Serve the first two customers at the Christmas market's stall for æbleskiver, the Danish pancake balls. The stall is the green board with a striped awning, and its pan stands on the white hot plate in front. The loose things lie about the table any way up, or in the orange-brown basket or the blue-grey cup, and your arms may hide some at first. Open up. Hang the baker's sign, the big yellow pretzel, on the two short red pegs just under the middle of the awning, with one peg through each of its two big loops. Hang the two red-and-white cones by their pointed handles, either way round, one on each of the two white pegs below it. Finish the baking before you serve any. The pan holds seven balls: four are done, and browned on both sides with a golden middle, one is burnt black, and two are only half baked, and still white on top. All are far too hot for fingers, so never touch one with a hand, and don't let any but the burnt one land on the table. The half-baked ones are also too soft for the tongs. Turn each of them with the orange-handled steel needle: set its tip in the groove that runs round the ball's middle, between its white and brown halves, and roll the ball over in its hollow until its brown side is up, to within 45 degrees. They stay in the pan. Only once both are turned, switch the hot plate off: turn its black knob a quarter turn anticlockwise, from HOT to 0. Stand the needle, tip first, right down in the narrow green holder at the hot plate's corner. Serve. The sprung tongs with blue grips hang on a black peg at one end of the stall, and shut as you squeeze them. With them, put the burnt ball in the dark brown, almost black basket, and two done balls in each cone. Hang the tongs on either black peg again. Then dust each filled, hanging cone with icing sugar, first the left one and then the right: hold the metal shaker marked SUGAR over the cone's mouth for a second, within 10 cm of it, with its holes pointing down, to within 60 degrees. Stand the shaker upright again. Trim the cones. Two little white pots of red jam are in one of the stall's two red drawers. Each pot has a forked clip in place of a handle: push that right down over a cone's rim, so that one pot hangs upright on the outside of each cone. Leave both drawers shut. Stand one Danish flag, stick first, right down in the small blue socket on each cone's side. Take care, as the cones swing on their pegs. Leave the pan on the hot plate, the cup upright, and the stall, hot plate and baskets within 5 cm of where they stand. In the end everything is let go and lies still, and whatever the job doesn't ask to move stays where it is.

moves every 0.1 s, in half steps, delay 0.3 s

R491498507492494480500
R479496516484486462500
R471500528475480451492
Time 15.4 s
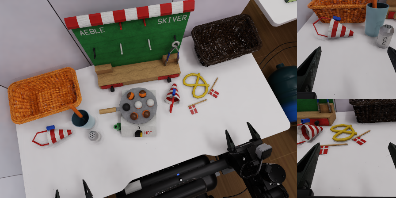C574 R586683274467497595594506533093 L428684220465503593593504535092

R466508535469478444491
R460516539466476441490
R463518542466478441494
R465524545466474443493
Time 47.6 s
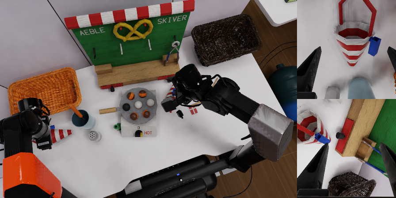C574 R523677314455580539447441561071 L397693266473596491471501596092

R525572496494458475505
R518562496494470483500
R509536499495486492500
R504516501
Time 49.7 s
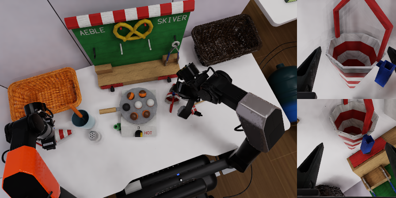C574 R532694312467593516411463528084 L394706266473596491471501596092

L500502500502500501460
L500502500500500500460
L500500500500500500460
L499500502500500500460
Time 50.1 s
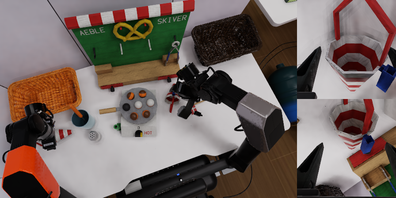C574 R532694312467593516411463528084 L394707266473596491471500596085

L500500500500500500460
L500500500500500500460
hold
hold
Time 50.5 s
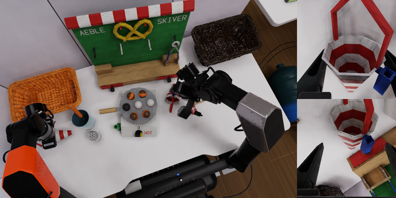C574 R532694312467593516411463528084 L394707265473596491471500596071

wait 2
L500482500
L500466500
L501438503
L504416501501504503490
L529404502504522512490
L557404502504540518490
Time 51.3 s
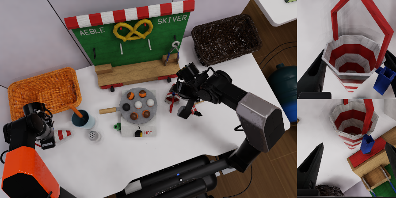C574 R532694312467593516411463528084 L394703265474596490471502596071

L580406508506554525490
L582412515509558529490
L585420529512556530490
L585428542516554531490
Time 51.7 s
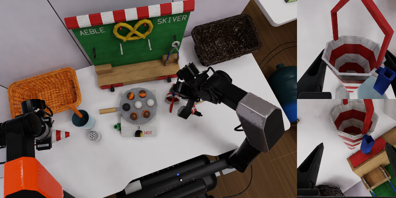C574 R532694312467593516411463528084 L400687265465593495489501599071

L590438563518554532490
L593444577521552531490
L597456584522546527490
L598466587523540525490
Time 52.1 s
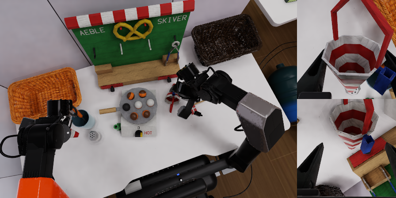C574 R532694312467593516411463528084 L415673271447583518527496596071

L599480589522538523490
L601488590520534522490
L602496588518530521490
L606502590518530521490
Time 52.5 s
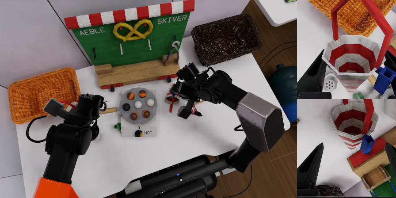C574 R532694312467593516411463528084 L433663287442567547556491582071

L606512590519526524490
L605518587518524526490
L603534586517524530490
L598546587516522533490
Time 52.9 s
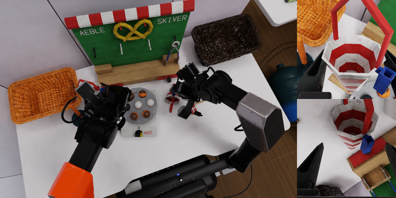C574 R532694312467593516411463528084 L451660305445549567574491567071

L575552570512514532490
L553554553509508529490
L526538527503504516490
L512524509
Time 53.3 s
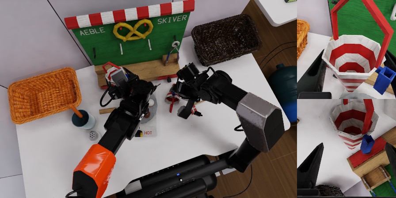C574 R532694312467593516411463528084 L469662322448527581584500554071

L504504499
L503498499
L503498499
L503496499
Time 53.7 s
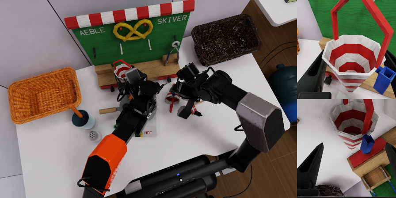C574 R532694312467593516411463528084 L474669327448521583585509551071

L503496499
hold
L503498499
hold
L503498499
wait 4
L498502523500496500490
L496506545499492502490
L497512537
L494528534495498502490
L493524536
L492514527
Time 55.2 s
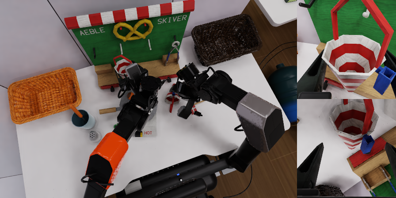C574 R532694312467593516411463528084 L474666331446519582584506554071

L491518524
L495518526
L493516525
L493522519
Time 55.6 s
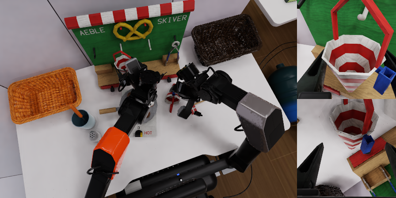C574 R532694312467593516411463528084 L474668336445520581584507554071

L495526513
L497524509
L497520509
L497520509
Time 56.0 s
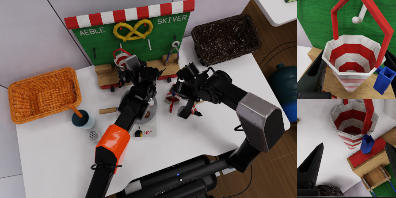C574 R532694312467593516411463528084 L473669340445520581584507554071

L495522507
L496516505
L497510503
L497506503
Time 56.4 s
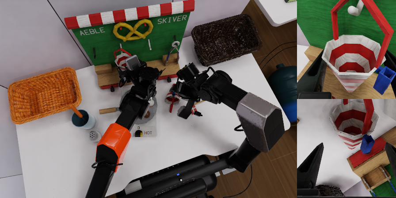C574 R532694312467593516411463528084 L473673341445520581584507554071

L497504503
L495504502
L495504502
L495506502
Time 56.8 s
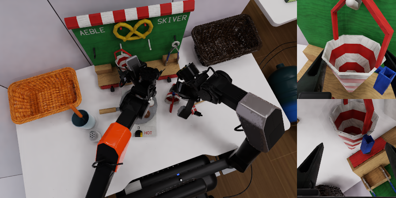C574 R532694312467593516411463528084 L473674341445520581584508554071

L497506503
L497506503
L497506503
L497506501
L497504501
L497504501
L497504503
L497506503
L497504501
L497506501
L497506501
L497506503
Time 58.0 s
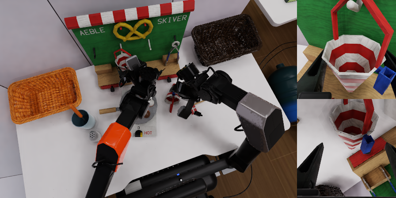C574 R532694312467593516411463528084 L473674341445520581584507554071

L497506503
L497506501
L497504501
L497504501
L497506503
L497506503
L497506501499498502522
L497506501499498502522
L497506501497500501518
L497506503
L497504501
L497506501
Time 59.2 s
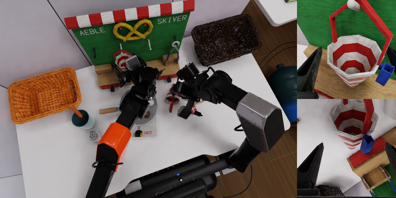C574 R532694312467593516411463528084 L473674341445520581583508555091

L497508501
L506504489
L515500478
L532488454
L547478436
